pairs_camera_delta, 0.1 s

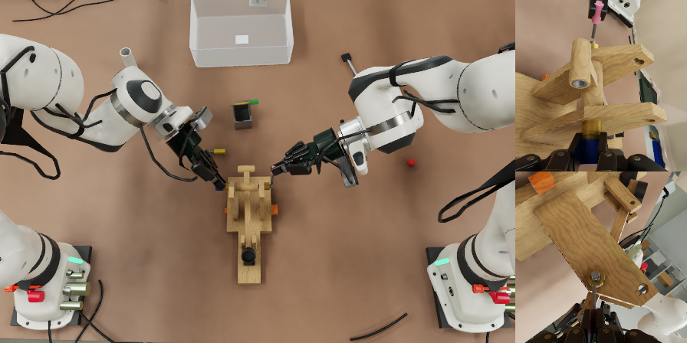R 47 -6 1059, -89 40 23, 0 51 -86, 9. L -95 31 1081, 61 76 21, -3 29 -96, 20. Camera 1154, -1 -42 -91

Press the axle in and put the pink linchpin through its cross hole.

R: position x=+1 y=-4 z=-2 rotation rx=+0.0 ry=-0.1 rz=+0.6 grip=-9 | L: position x=-3 y=+1 z=+1 rotation rx=-0.6 ry=-0.3 rz=+0.5 grip=-20
